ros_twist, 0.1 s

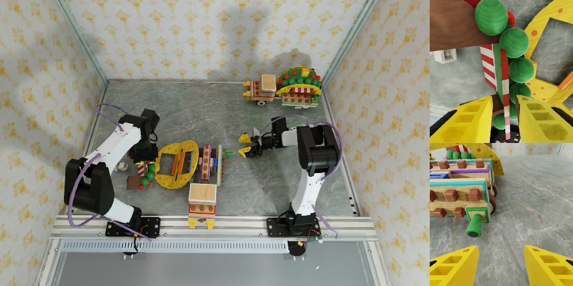R 331 -120 52, 5 95 -32, 100 -6 -2, 47. L 232 268 106, -4 15 -99, 16 -98 -15, 24. Camera -165 3 954, 49 -1 -87, 0 -100 1

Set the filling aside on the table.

right_twist: {linear: {x: 0.000, y: 0.000, z: 0.000}, angular: {x: 0.00, y: 0.00, z: 0.00}}
right_gripper: {position: 0.046}
left_twist: {linear: {x: 0.004, y: 0.005, z: 0.000}, angular: {x: 0.00, y: 0.00, z: 0.00}}
left_gripper: {position: 0.024}
